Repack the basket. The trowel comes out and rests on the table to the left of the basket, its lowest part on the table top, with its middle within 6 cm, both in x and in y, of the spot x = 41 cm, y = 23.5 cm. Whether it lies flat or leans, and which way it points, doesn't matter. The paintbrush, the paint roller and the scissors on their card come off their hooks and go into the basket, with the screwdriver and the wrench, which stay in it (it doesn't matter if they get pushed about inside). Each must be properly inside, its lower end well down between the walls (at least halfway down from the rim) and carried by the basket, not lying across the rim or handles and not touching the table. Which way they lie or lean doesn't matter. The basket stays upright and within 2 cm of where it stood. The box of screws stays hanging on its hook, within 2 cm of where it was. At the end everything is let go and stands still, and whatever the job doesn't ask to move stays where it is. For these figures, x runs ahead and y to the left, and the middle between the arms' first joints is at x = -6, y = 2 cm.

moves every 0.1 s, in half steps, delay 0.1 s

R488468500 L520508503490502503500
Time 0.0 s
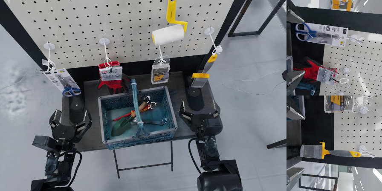C565 R545680328496507600600498504107e555654190 L431671317510496599598483489107e432657178

R476434501502498500500 L538518505481502504500
R461394503504494503485e535496493 L566522505471506506491e467496502
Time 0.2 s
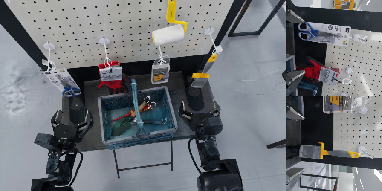C565 R544676328495507600600498505107e555654190 L433673317510502599598484490107e432657178

R456378500504494503485e548496501 L584532507463508507491e460496515
R447364501506492499477 L595526511460512511485
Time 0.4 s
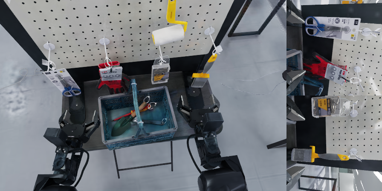C565 R541666328494507600600499506099e558654189 L440678317511516598598484491103e430657179

R447368501504492501485 L597526513458510509490
R451362503506492501480e529500542 L597522517461508507489e502500575
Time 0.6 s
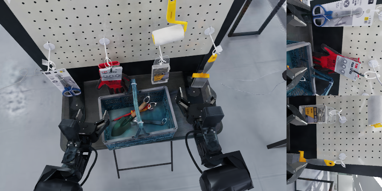C565 R536653328492507599600499508085e561653190 L450683318514533593599486490094e429657182

R453360504508494501486e534500559 L598524519461508505493e508496592
R451360503508492499480 L586532520460510509500
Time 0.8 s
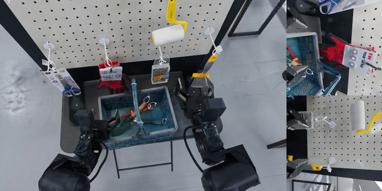C565 R531641329490506599599500510074e562654195 L460687318515548587599486491088e430657190

R449358503506492501486 L582536521461510507500
R451358503508494503483e492494602 L570550518459510503500
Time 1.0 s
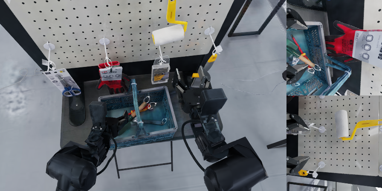C565 R526628329487505599599499513062e563654202 L467693318516562577599489489086e433656199

R451354503510494503489e490484616 L556564516459510503500e521470602
R455356504508494499494 L531574510461510503500e497466596
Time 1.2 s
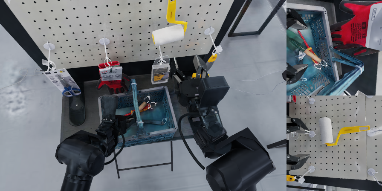C565 R520612329485504599599500515050e561653215 L476702319519576562598486487086e437653211

R453354504508494501500 L509576509465512507500
R461374503508494503500 L493560507475510509500
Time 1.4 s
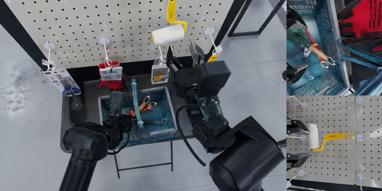C565 R517603329483504598599499517049e557651223 L477709319519582553598486485086e437651217

R471396502508496503500e470458591 L495540503483510506500
R488442502e495474552 L495518503492504503500e484482532
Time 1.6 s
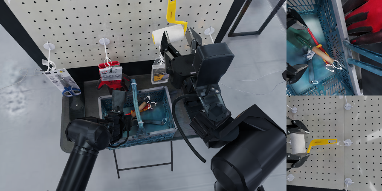C565 R512592329481502598598500519049e552647233 L477715319519587545598487483086e437648223

R501476506 L495504505e484490516
L489498507
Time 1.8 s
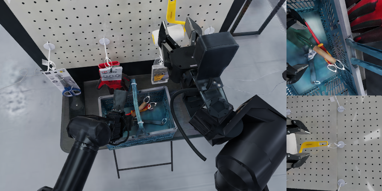C565 R511586329480500598598500520049e551645238 L478717318520588543598487482086e437646226

L494498503
hold
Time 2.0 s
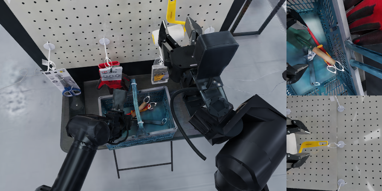C565 R511586330480500598598500520049e551645238 L477716319519588543598487482086e436646226

hold
R500502518500498500500 L490518501495508509500
R495502534500496500500 L482538500490514515500
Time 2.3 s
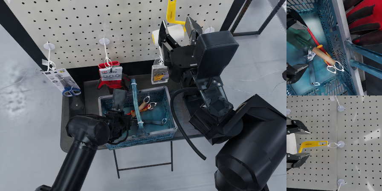C565 R511586330480500598598500520049e552645238 L476717319519589542598488481086e436645227

R496502542500496500500 L480542501489518519500
R496498542e538480529 L481536504491522521500e501458555
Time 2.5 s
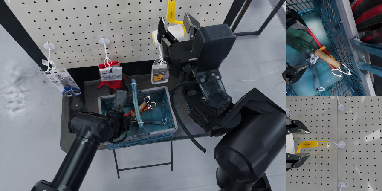C565 R511587334479500598598500521049e553644240 L474722318516592537597493476086e436643231

R497500534498498500500e543478528 L489528507494518513500e500464544
R500500530 L480522511499512510500
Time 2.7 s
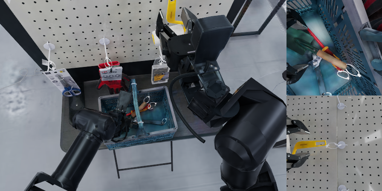C565 R510587338477500597597501523049e556642242 L474726317513593533595497469086e436639235

R495498522 L483520508499506506500
R494498517 L496518501
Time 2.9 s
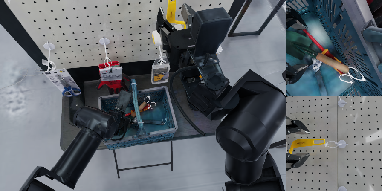C565 R510587341478501597597500522049e558640244 L471729318511594532594500466086e437637238

R495498509502498500460e529488510 L504508503500502500471
R497498504502498500460e535488509 L504504501500502500471
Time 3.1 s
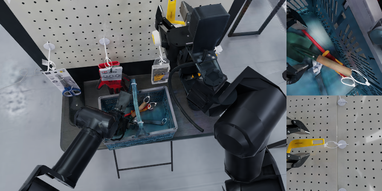C565 R509586342477500597597501523036e560639245 L471730318511594531594500465078e437636239

R503502505500500498472 L504500503502500500480
R502502502500502500489 L504500501500500500487
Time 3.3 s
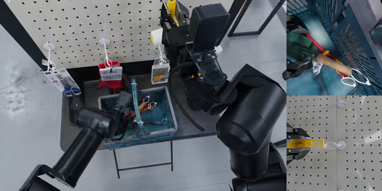C565 R509586342476500597597500524021e563639246 L471730319511594532594501465071e438636239

R502502500500500500489 L506500499500500500487e495494505
R500502500498500500489 L506500499500500500487e495496505
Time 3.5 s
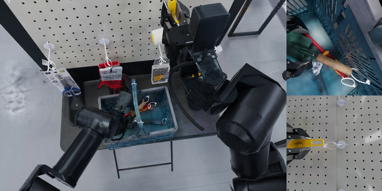C565 R510586342477499597597500523021e563638246 L472730319512594532594500465070e437636239

L494502501
L496502499
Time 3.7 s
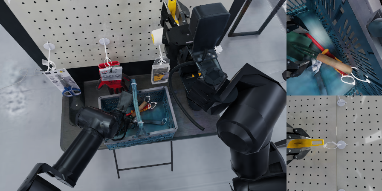C565 R509586342477500597597500523021e563638246 L472730319511594532593501465070e437636239

hold
hold
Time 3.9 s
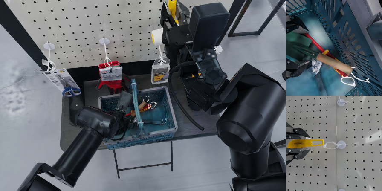C565 R509586342477500597597500523021e563638246 L471730319511594532594501465070e437636239

hold
hold
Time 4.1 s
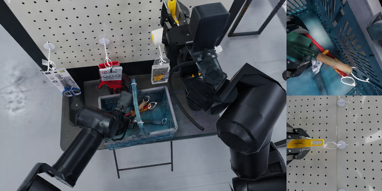C565 R509586342477500597597500523021e563638246 L472730319511594532594501465070e437636239

R501488496 L503488494
R503476490 L507476491498500498490
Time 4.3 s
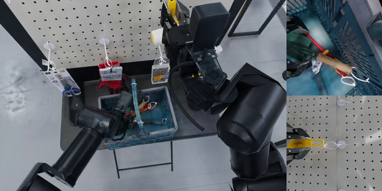C565 R509586342477501597597500523021e562638246 L471730319511594532594501465070e437636239

R505476480 L514468490499498490490
R506476473e520496501 L512464487500496488490
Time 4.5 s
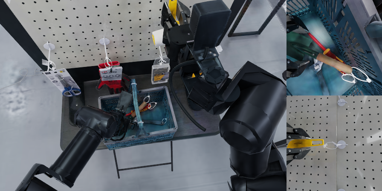C565 R510585341477502597597500523021e562638247 L472727317512594531594500465069e435637238

R507488465e529500494 L509462481500496486490
R513492461 L511460479500498486490
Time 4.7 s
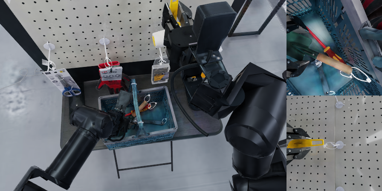C565 R510584338477501597597501523021e563637247 L474724316516594531594495466069e432638236

R510510455500500502490 L509456481500498488490e458506482
R511524451499502504490 L508450485500496488490e459502486
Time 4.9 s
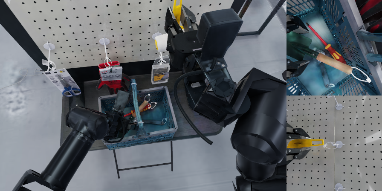C565 R512584334477501597597500523021e564638245 L475719313520593530594490467069e428640234

R508566457491504509490e527536435 L498440498503496494490
R507600463484504514490e534540416 L500434502505496497490
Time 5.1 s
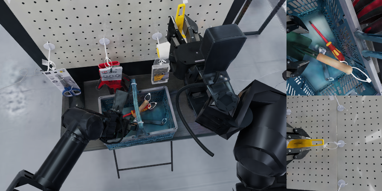C565 R513587330478502598598503522021e566641241 L475714312523593530594487469069e425640233

R503630476478504513490 L501426504501494504490
R500640484476506515490 L495422509498492512490
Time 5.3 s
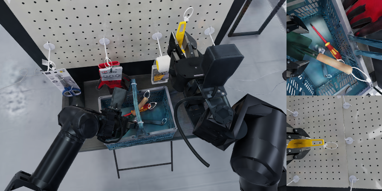C565 R514598327480506598598509519021e568645232 L474708312521593531595489470069e425640232

R497644490476506517490 L503424508499494510490e511482524
R495644491476506517490e515518421 L501432504497496508490e503480525
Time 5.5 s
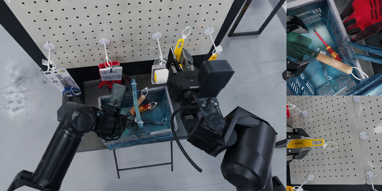C565 R514615326483514597597518514021e570649221 L474699311515594530596493474069e426639234

R495646491474506517490e515512433 L476454495494498511490
R497644494474506515490 L478464487495498507490
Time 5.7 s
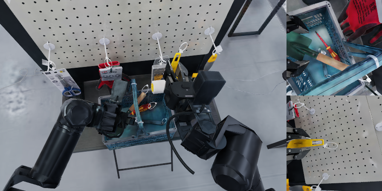C565 R514625326484520597597523511021e570651216 L472695311511595529597497474069e427638235

R493640493476506515490 L473478476493500505490
R491638493476506517490 L462490467493500505490e459496490
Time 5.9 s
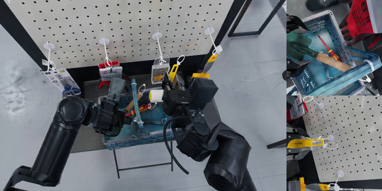C565 R514643325485529595595531505021e569652209 L468691308507596526597500474069e426638235

R485636490475506519490e492504471 L442500468494498503490e431494485
R481630491475508519490e494502485 L411508472495496505490
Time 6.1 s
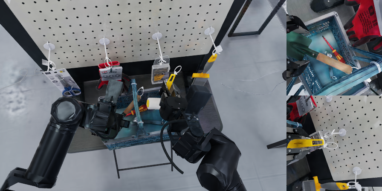C565 R513653325485535593593536502021e568653206 L466691305508597523597498475069e423638234

R481604491480506513490 L420502483500494502490
R483578494484504512490 L439502486
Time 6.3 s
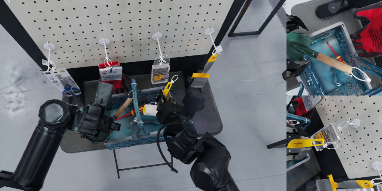C565 R511668324486543589591542494021e566653205 L455692303505597523597500477069e415638232

R488538496493502509490 L471500492e457486490
R496510499e511498508 L488500498e470486500
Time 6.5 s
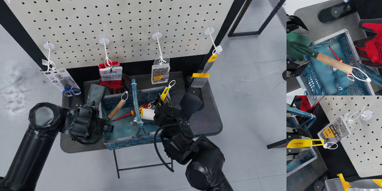C565 R510673324485545588589544492021e565653204 L453692301506597522597499477069e413637230

R498496500e515496510 L494496503
R498496502 L499494504
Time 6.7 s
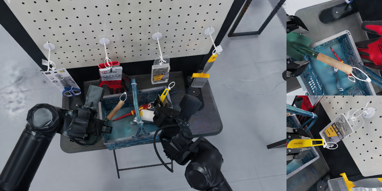C565 R510674323485546588589545492021e566653204 L451692301506597522597499477069e410636230

R498494502 L502496502
R500494502 L502496502
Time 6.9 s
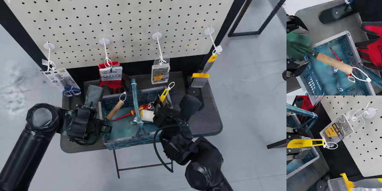C565 R510674323485546588589545492021e566653205 L451692301506597522597500477069e410636230

R500494502
R500496502
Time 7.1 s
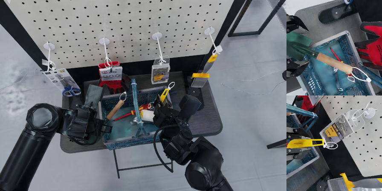C565 R510674323485546588589545492021e566653205 L451692301506597523597500477069e410636230

hold
hold
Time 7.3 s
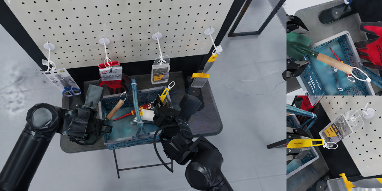C565 R510673324485545588589545492021e566653205 L451692301506597523597500477069e410636230

hold
R492524497491500505490 L470500498501496496490
R487552492485502508490 L442500494501492494490
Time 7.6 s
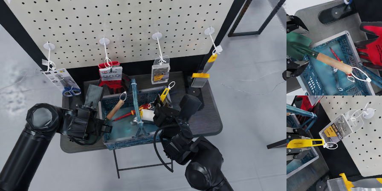C565 R509675323484547587588547491021e566653205 L451691301508597523597498477069e408636229

R481580493474502513490 L405516489503488496490
R473594494463502517490e495498536 L393528485503488494490e415472454
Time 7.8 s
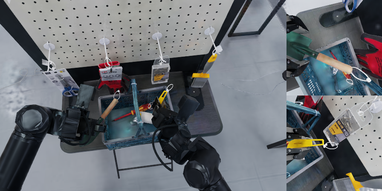C565 R508680322483551584587548488021e564653205 L445692301508597524598496480069e404635227

R471588504455500516490e497494564 L389544483501488496490e415464456
R472578512452496512490 L385554484499490504490
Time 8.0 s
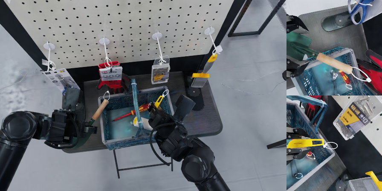C565 R504690321479562575583552480021e563653209 L435695300511596526598493484069e397633223

R475566521456502510490 L418568491495494503490
R481562524458510509490 L443586490494496503490
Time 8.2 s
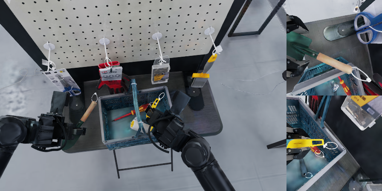C565 R501700323475576560580551469021e559652218 L423702300509596526599494488069e392631220

R489568521461516505490e472480573 L468596496491500505490
R497570524466520501490e478474574 L480600499491502507490
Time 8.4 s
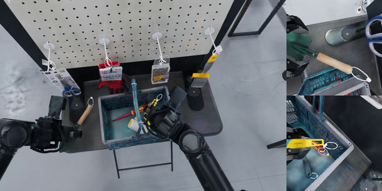C565 R499707324475583550576548457021e556650225 L418712299507597524599495488069e393631220

R504568519475516495490 L500590502493502505490
R498558512478514495490 L506576503493502505490
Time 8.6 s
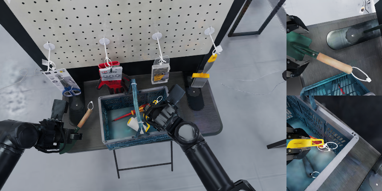C565 R500713326479587544574544449021e554649230 L417720300506597522599497488069e395632222

R497544506482512498490 L508558501
R499532504488510498490e491482535 L508542503
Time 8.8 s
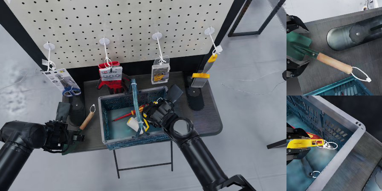C565 R499719327483591538572538442021e550646235 L417728300504598520599498487069e399633225

R500522502492506497490e502484529 L506530501
R504518501495502493490 L502522498
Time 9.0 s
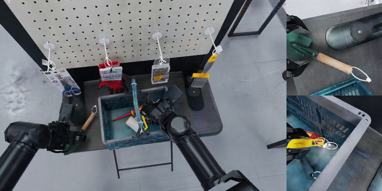C565 R499721327483592536570537439021e549645237 L418731300504598520599498487069e400633226

R500510502496502497520 L504512501500502500515
R498506500498500500520 L504506501500502500515
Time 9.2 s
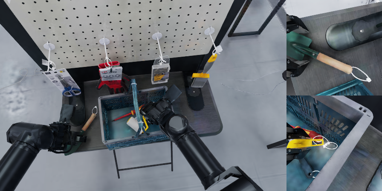C565 R500722328485593535570534438022e549644239 L418732300504598520599498487070e401634226

R498502498500500500515e511494510 L504504501500500500512
R498502498e511496508 L502504498
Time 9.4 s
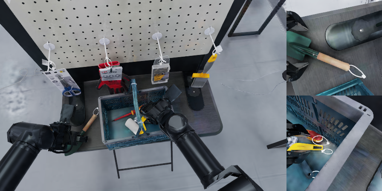C565 R499722328485593534570534437037e549644239 L418733300505598520599498487081e401634227

L503504496
L503502496
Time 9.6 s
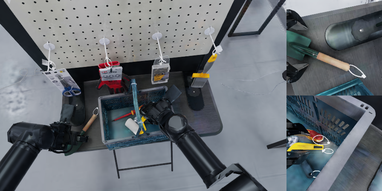C565 R500723328486593535570534438039e550644240 L418733300504598520599498487083e401634227

R498502498 L503502496
R500504498 L502502498
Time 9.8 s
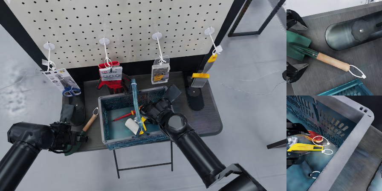C565 R499722328486593535570534438039e550644240 L418733300504598520599498487083e401634227

R500502498
hold
